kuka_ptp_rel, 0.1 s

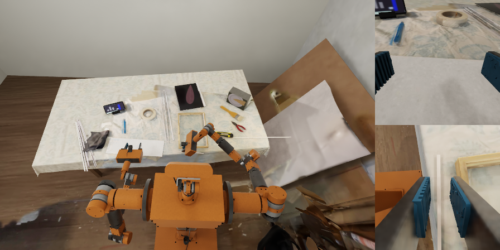R joints 150 -89 -144 -68 63 84 -35, 449 35 45, 2 44 -90, 100 -5 0, 19. L joints -64 -90 102 -129 21 38 -18, 456 397 75, 92 2 -39, 3 -100 2, 88. Camera -180 4 1348, 54 1 -84, 3 -100 1

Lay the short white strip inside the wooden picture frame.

R: PTP_REL {A1 -0.03, A2 -0.17, A3 0.03, A4 -0.09, A5 -0.90, A6 0.14, A7 0.13}
R: GRIP(18.2)
